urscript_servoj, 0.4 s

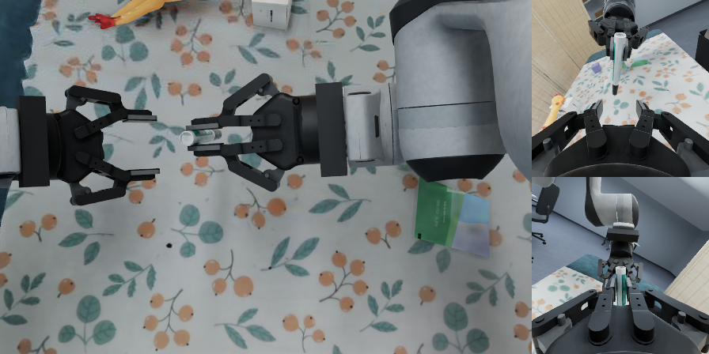R joints 31 7 -16 -145 100 104 135, 408 81 220, 2 99 -16, 88 6 47, 15. L joints -29 3 43 -150 -79 113 130, 427 160 161, 23 -86 -46, -92 -4 -39, 55. Camera 82 17 860, 40 0 -92, -1 -100 0
servoj([0.5374, 0.1201, -0.2834, -2.5320, 1.7478, 1.8181, 2.3531]) # right
rq_move(210) # right
servoj([-0.5124, 0.0476, 0.7572, -2.6249, -1.3725, 1.9688, 2.2768]) # left
rq_move(90) # left

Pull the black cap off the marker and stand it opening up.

servoj([0.5287, 0.1359, -0.2871, -2.5237, 1.7520, 1.7703, 2.4056]) # right
rq_move(255) # right
servoj([-0.5328, 0.2068, 0.6909, -2.5636, -1.5470, 1.8804, 2.3834]) # left
